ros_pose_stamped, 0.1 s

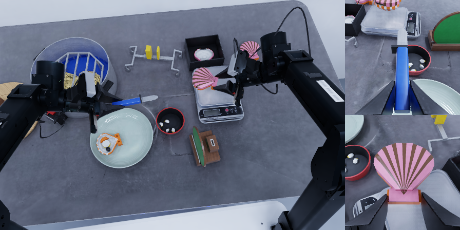R 432 -184 122, 26 70 -66, 93 -36 0, 37. L 378 109 150, 10 -84 -53, -99 -13 0, 15. Camera 60 -22 763, 40 -2 -92, -10 -100 -2
right_pose: {position: {x: 0.4320, y: -0.1842, z: 0.1219}, orientation: {x: -0.751, y: -0.517, z: -0.336, w: 0.234}}
right_gripper: {position: 0.0375}
left_pose: {position: {x: 0.3779, y: 0.1091, z: 0.1497}, orientation: {x: 0.656, y: -0.578, z: 0.363, w: 0.322}}
left_gripper: {position: 0.0147}

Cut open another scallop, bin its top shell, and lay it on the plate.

right_pose: {position: {x: 0.4089, y: -0.1344, z: 0.1315}, orientation: {x: -0.646, y: -0.639, z: -0.293, w: 0.298}}
right_gripper: {position: 0.0000}
left_pose: {position: {x: 0.3782, y: 0.1089, z: 0.1494}, orientation: {x: 0.657, y: -0.577, z: 0.363, w: 0.322}}
left_gripper: {position: 0.0000}
